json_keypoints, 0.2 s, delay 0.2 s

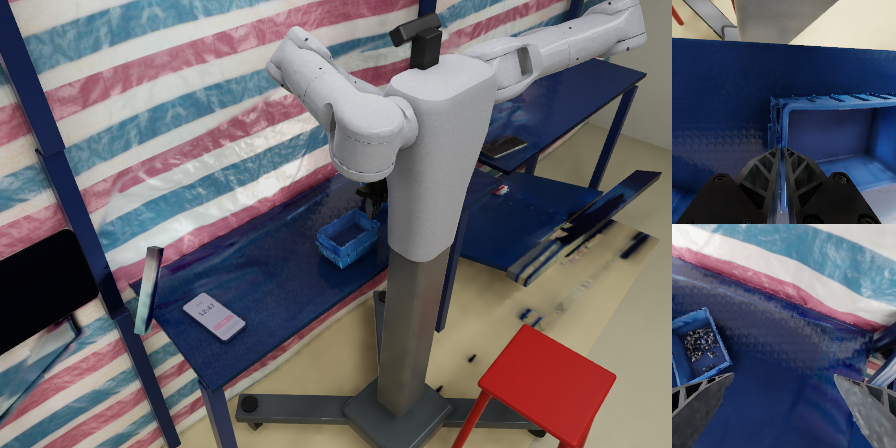R 257 -400 200, 53 23 -82, 39 -92 -1, 82. L 187 -34 81, 1 25 -97, 2 97 25, 2. Camera -531 789 968, 55 -53 -64, -70 -71 0
{"right": {"points": [193.6, -426.8, 298.6, 237.2, -352.6, 200.6, 276.6, -446.7, 200.0]}, "left": {"points": [185.5, -64.5, 197.6, 186.7, -23.5, 84.2, 186.4, -44.8, 78.7]}}

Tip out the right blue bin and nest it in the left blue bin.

{"left": {"points": [184.3, -64.7, 182.4, 185.4, -13.2, 71.9, 184.7, -54.1, 61.0]}}
